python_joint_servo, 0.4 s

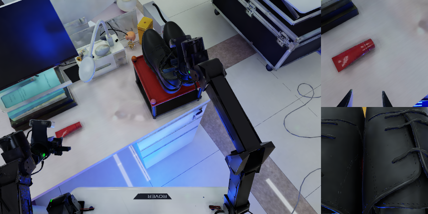R joints 21 112 119 -49 -1 5, 495 -98 273, 67 27 -69, 33 -94 -4, 14. L joints 23 47 48 -52 16 21, 228 345 176, 66 -5 -75, -6 -100 1, 29. Camera -13 -40 908, 46 1 -89, 0 -100 -1
right.servo_j([0.359, 1.954, 2.076, -0.861, -0.024, 0.081])
right.gripper.move(0.014)
left.servo_j([0.404, 0.820, 0.840, -0.903, 0.285, 0.363])
left.gripper.move(0.029)

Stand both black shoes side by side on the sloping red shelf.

right.servo_j([0.356, 1.962, 2.074, -0.806, -0.089, 0.079])
right.gripper.move(0.000)
left.gripper.move(0.030)
